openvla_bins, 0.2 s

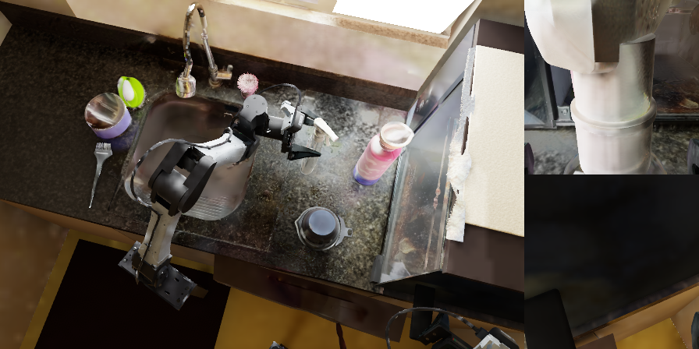R 389 300 764, 46 -46 76, 81 57 -15, 98. L 147 -94 1028, 97 23 -8, -24 91 -32, 84. Camera 1118, 0 -33 -94

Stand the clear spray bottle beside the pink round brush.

128 128 128 128 128 128 255 128 128 128 127 127 128 210
